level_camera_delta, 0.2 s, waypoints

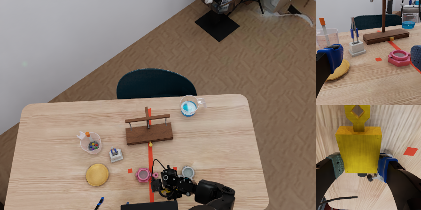R 60 1253 214, 21 98 3, -18 1 98, 46. L -185 1179 141, 18 -10 98, 98 7 -18, 95. Camera 1299, -1 90 44, 100 1 0

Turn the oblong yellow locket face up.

R501497504501500499454
